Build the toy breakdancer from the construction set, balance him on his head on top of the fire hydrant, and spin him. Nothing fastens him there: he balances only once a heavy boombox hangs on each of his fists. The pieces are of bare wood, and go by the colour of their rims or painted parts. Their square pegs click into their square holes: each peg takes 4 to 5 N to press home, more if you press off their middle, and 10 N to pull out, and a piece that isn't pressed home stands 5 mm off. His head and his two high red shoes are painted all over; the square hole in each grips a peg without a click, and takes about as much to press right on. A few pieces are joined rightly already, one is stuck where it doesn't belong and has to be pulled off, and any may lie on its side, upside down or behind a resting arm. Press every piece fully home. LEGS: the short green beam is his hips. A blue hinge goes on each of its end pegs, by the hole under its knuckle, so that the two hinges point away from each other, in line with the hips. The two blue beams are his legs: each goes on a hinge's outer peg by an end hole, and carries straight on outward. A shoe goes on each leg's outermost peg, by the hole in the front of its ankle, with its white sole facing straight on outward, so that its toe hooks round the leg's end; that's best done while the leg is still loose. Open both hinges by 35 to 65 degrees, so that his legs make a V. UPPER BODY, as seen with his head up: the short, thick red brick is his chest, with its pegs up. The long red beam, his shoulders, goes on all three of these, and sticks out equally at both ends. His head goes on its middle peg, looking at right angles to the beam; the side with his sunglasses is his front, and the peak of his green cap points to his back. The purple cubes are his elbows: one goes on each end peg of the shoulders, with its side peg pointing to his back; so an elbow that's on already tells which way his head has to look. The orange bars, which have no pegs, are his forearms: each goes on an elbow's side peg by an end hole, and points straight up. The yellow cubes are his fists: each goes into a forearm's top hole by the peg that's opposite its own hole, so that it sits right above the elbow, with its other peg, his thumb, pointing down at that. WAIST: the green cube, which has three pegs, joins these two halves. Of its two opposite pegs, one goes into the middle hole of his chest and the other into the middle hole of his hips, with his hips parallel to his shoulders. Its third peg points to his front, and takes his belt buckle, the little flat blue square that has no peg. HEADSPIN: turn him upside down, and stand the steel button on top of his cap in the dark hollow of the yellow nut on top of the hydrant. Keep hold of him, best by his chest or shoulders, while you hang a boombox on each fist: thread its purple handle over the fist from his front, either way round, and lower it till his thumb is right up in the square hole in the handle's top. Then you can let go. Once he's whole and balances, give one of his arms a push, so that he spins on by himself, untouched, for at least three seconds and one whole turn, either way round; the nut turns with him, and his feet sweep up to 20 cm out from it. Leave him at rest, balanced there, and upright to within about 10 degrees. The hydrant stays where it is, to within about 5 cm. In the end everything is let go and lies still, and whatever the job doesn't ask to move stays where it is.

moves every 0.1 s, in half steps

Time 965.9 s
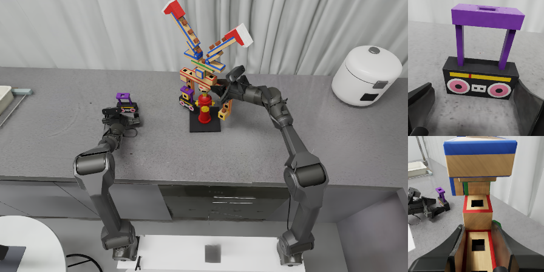C556 R510654410424528558562504579031 L413707422494536593600500506099

L507488521
L505488520
L505484520
L505482520
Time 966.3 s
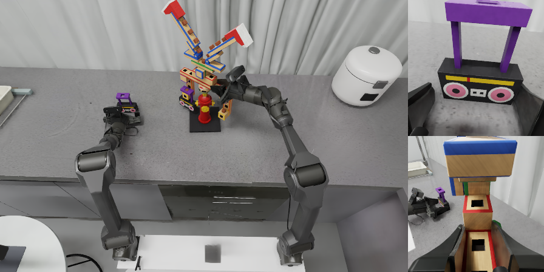C556 R510654410424528558562504579031 L413708425494536593600501506100

L505484520504502501500
L505484520
L504484516
L506482509
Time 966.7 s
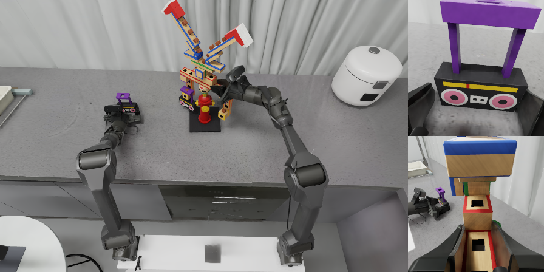C556 R510654410424528558562504579031 L413708427495535594600501505100

L506482506
L507482504
L507482504
L507482504
L507480504
L507480504
L504482504
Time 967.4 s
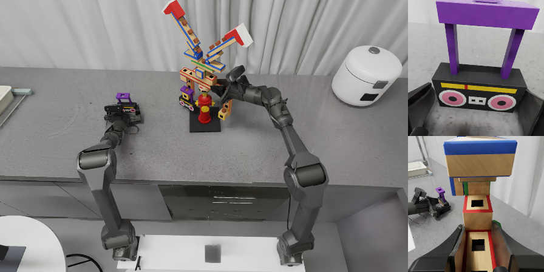C556 R510654410424528558562504579031 L414708428495535594600501505100

L503482503
L503482503
L503484503
L503484503
L504484501
L504484501
L504484501
L504484501
L504484501
L501486501
L501484501
L500486500
L500486500
L500488500
L500488500
L500488500
L500484500504500501500
L500482500
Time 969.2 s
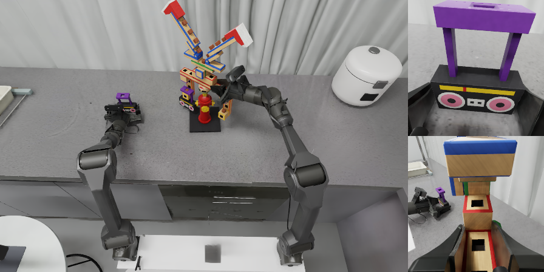C556 R510654410424528558562504579031 L414708428495535594600501505100

L500480500
L500480500
L499482501
L499484501
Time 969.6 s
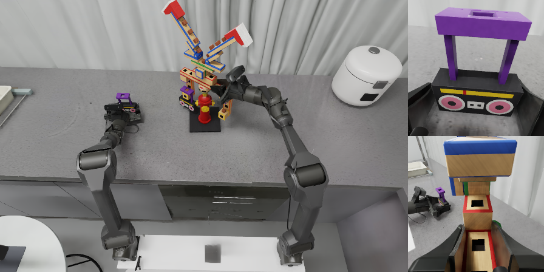C556 R510654410424528558562504579031 L414707428495534594600501505100

L500486500
L500488500
L500488500
L500488500
L500488500
L500488500
L500490500
L500494500
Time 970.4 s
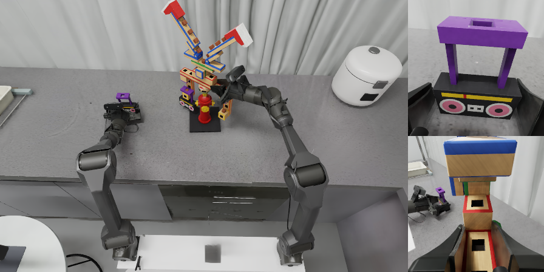C556 R510654410424528558562504579031 L414705428495533594600502505100

hold
hold
hold
L500500500503500500460
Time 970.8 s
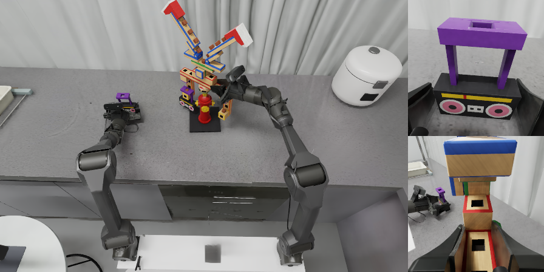C556 R510654410424528558562504579031 L414705428495533594600502505093

L500500500503500500460
L499500499501500499460
L499500499501500499460
L497500500501500499460
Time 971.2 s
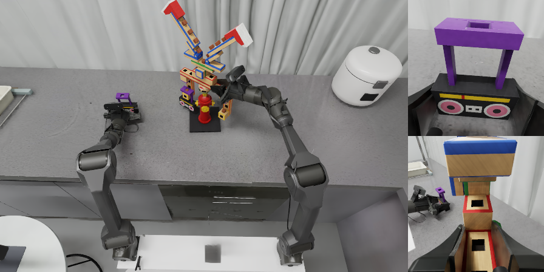C556 R510654410424528558562504579031 L414705428495533594600501505087

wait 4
L503464500504500501490
L504428501506502500490
L545410495508510503490
L585394493515518507490
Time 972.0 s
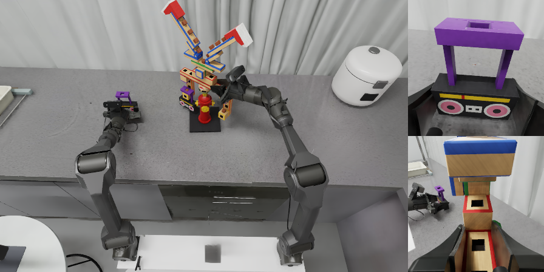C556 R510654410424528558562504579031 L417700427497535594600502503087

L620408487515526510490
L638436478512530513490
L638464467507530513490
L634476460505530514490
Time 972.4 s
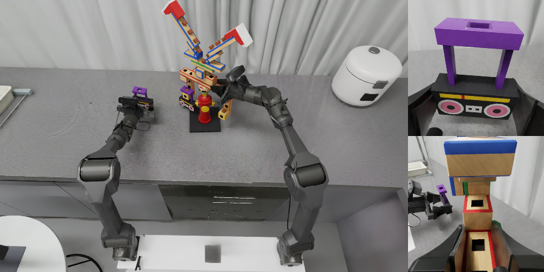C556 R510654410424528558562504579031 L438692423511531594599509486087

L628474454507528513490
L624472450508528511490
L621472444510528510490
L620474440510530510490
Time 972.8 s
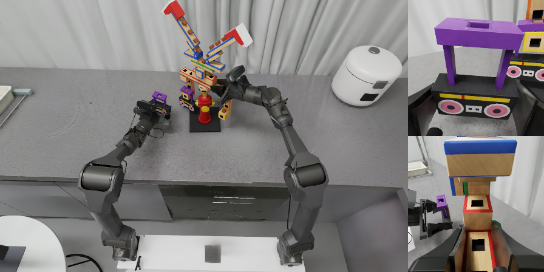C556 R510654410424528558562504579031 L459690414524532592594516469087

L617474434508530509490
L617474431510530507490
L617476429508528503490
L616480430506526500490
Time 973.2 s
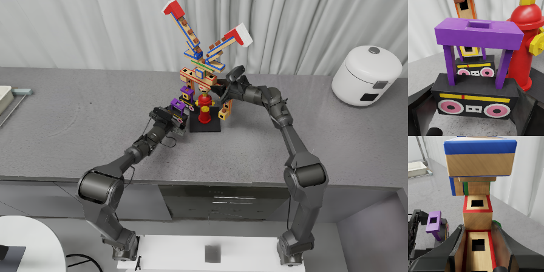C556 R510654410424528558562504579031 L478688402539531587586522454087

L614480431500522492490
L613482433496518487490
L613486436486514480490
L614488437481512474490
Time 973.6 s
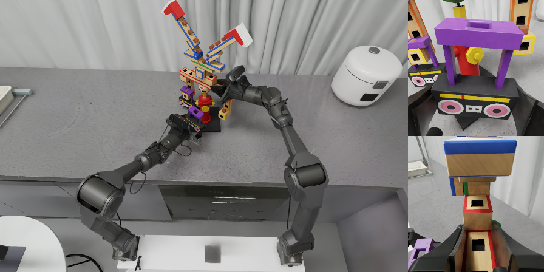C556 R510654410424528558562504579031 L497687390550533580582513444087

L601490447479510476490
L590484455482508478490
L570482483489506483490
L557484504496504487490
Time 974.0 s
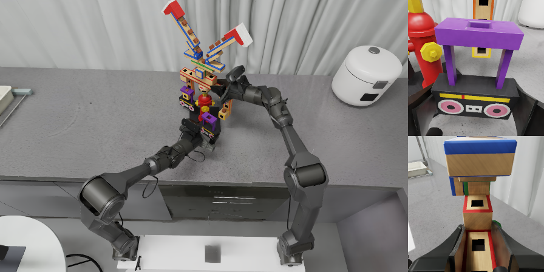C556 R510654410424528558562504579031 L509686384556536575580499440087

L541490519500502492490
L534498523
L524498519
L520496515
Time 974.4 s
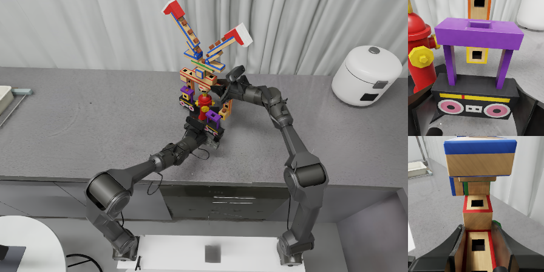C556 R510654410424528558562504579031 L513687386557536574580498440087

L515492510
L514490509
L513490507
L511490506
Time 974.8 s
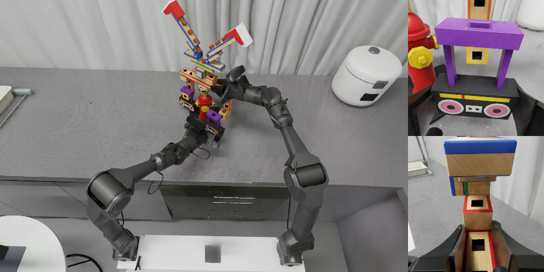C556 R510654410424528558562504579031 L513687387557536574580497440087

L511490506
L511490506
L511490506
L511490506
L511490506
L511490506
L510492504
L507492502
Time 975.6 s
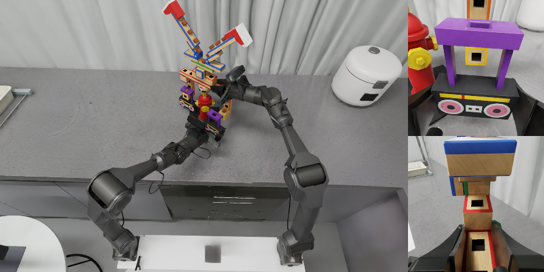C556 R510654410424528558562504579031 L514687387557536574580497440087

L506492503
L506492503
L506490503
L504490501
L504490501
L504490501
L504490501
L504490501
L504490501
L504492501
L504490501
L504490501
L504490501
L504498501501500499490
L503504500
L501510501499500501490
L500514500
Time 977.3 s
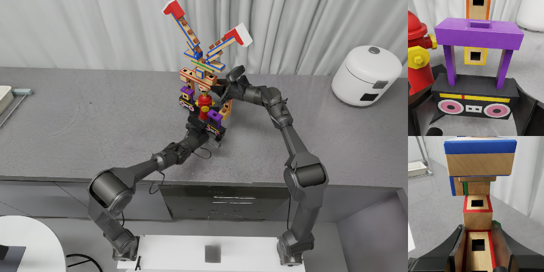C556 R510654410424528558562504579031 L514687387557536574580496440087

L500520500497500503490
L500522497496500504490
L499518499
L499514499
